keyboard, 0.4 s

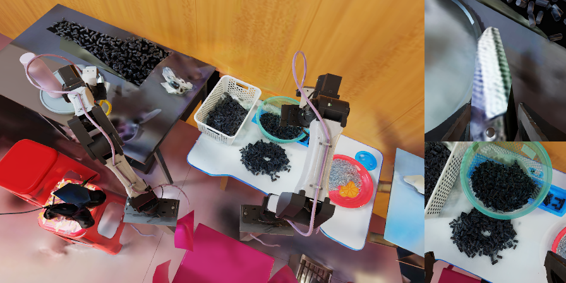R 299 674 434, 2 88 47, 100 2 -9, 90. L -469 816 659, -6 73 68, 100 -1 9, 37. Camera 891, 2 89 46, 100 -2 0

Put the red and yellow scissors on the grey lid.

L> a47 f3 w25 q10 x37
